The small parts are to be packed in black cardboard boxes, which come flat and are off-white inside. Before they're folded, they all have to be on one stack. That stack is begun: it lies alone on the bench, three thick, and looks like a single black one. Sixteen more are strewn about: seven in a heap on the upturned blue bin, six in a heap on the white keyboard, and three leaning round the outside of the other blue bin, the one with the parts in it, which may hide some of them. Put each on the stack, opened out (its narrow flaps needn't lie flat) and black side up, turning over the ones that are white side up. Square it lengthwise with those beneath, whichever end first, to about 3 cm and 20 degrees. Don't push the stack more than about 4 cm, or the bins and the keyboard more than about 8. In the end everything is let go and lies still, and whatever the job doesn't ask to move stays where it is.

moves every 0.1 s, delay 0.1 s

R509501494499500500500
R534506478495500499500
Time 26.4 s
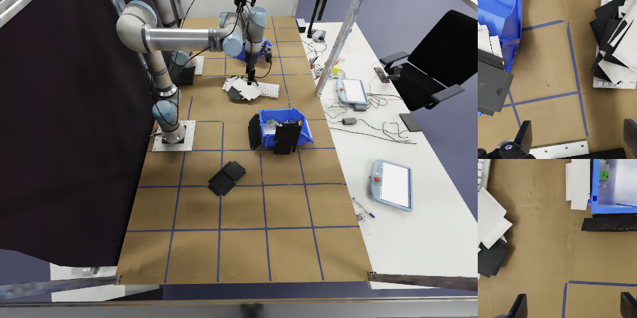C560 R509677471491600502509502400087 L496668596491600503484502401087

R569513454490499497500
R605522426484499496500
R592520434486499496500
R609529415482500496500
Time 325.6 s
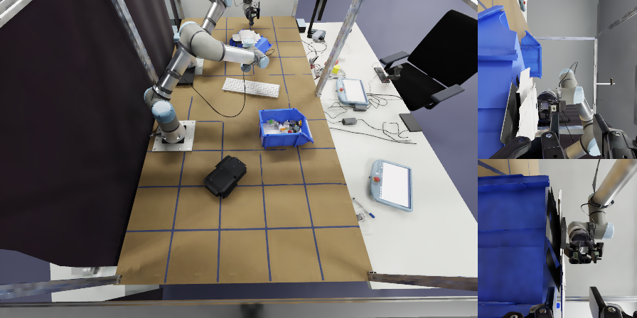C560 R511713627503507600502400507035 L525703691516492402504400508035

R501502524 L497498509
R501502521 L498498508
R501501517 L497497511
R500501513 L496496513
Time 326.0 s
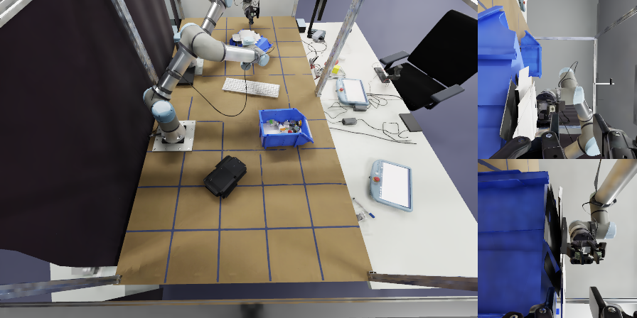C560 R511714632504507600502400507036 L524703692516492402504400508035

R500501509500500501464 L495495516
R500501507500500501464 L495494517
R500500504500500500464 L494494518
R500498503 L494493519
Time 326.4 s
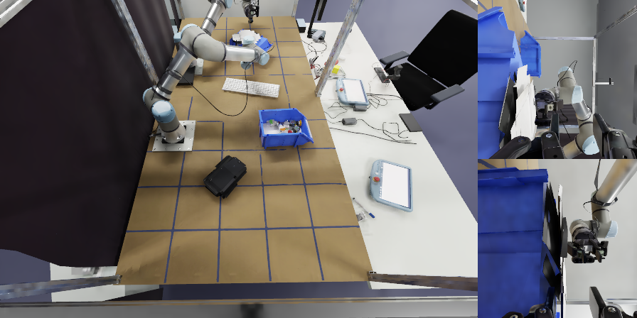C560 R511714635504507600502400507032 L523701696516492402504400508035

R500497502500500500472 L494493519
R500496501500500500486 L494493519
R500493499 L496495515
R500489498 L497497510
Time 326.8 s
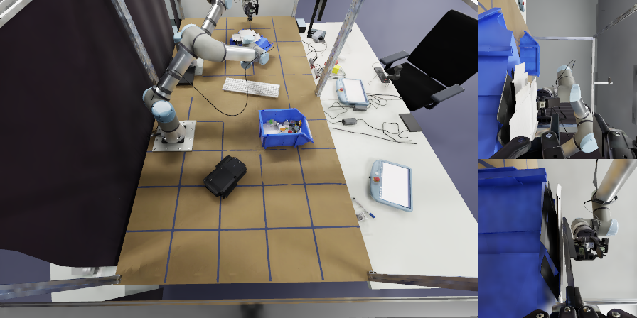C560 R511713636504507600502400507001 L522699700516492402504400508035

R500486496 L498499506
R500483496 L499500503
R501482495 L499501502
R500484495
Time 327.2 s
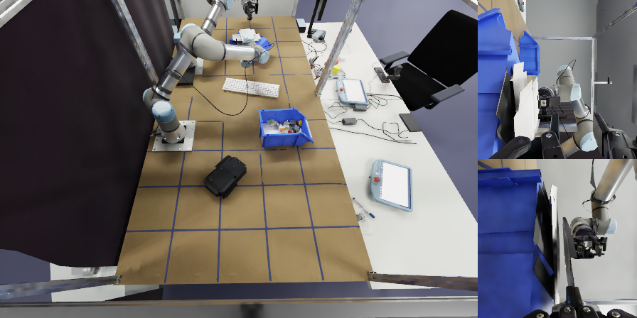C560 R511711636504507600502400507001 L521699702516492402504400508035

R500486496
R500487496
R500489496
R500489497
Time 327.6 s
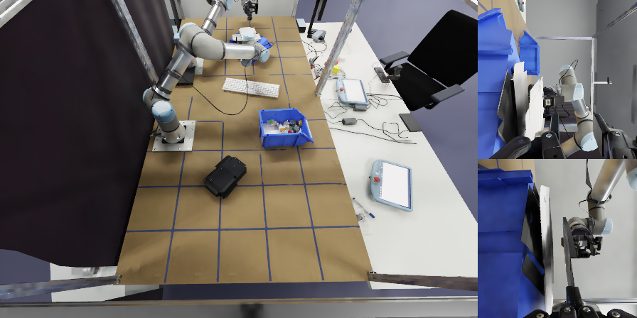C560 R511708635504507600502400507001 L521699702516492402504400509035

R500490497
R500491497
R500491497
R500491497
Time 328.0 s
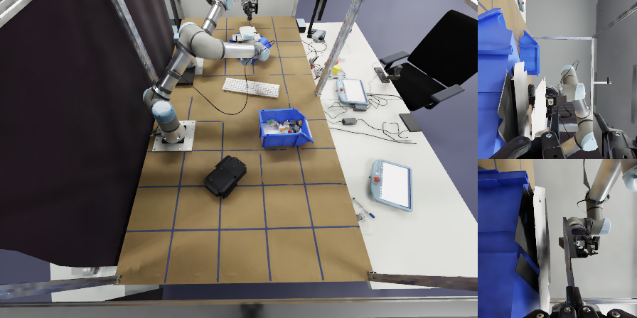C560 R511706634504507600502400507001 L521699703516492402504400509035

R500491497
R500492497
R500493498
R500493498
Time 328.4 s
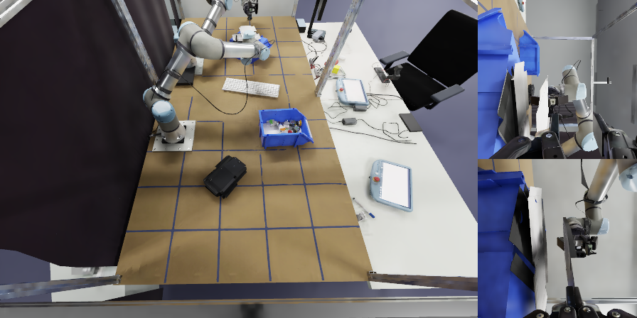C560 R511705634504507600502400507001 L521699702516492402504400509035

R500494498
R500493498
R500493498
R500493498
